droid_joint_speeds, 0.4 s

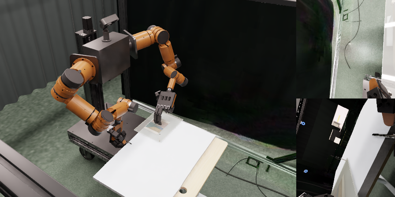R joints 144 -92 2 70 -123 91 -93, 288 -290 -16, 99 -9 -12, 8 -32 94, 23, tips -94 -80 143, -85 -99 142, -62 -116 140, -37 -90 42, -19 -109 34. L joints -96 -77 -83 99 -63 -59 -112, 339 156 32, -9 41 -91, 72 -61 -35, 151, tips -95 46 167, -185 204 102, -161 229 98, -37 91 43, -18 109 35. Camera 1210 -1358 1351, -46 68 -56, 83 56 0

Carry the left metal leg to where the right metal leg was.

[0.00, -0.03, -0.01, -0.02, 0.00, 0.02, 0.02, 0.79, 0.000, 0.004, 0.005, -0.015, -0.022, 0.011, -0.013, -0.020, 0.011, 0.000, 0.000, 0.000, 0.000, 0.000, 0.000, 0.00, 0.00, 0.00, 0.00, 0.00, 0.00, 0.00, 0.00, 0.000, 0.000, 0.000, 0.000, 0.000, 0.000, 0.000, 0.000, 0.000, 0.000, 0.000, 0.000, 0.000, 0.000, 0.000]
